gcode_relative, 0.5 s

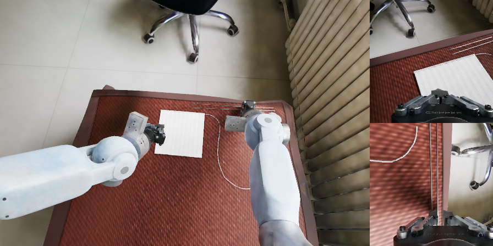R 801 -349 12, 67 -1 -74, 74 0 67, 10. L 680 -68 64, 61 -24 -75, -37 -93 0, 0. Camera 365 -164 801, 41 3 -91, 7 -100 0

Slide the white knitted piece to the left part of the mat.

T1 G91 G1 X-7.7 Y-0.1 Z17.0 A0.0 B0.0 C0.0 S10.6
T2 G91 G1 X7.5 Y-6.1 Z-22.2 A-0.5 B-0.8 C1.2 S0.0
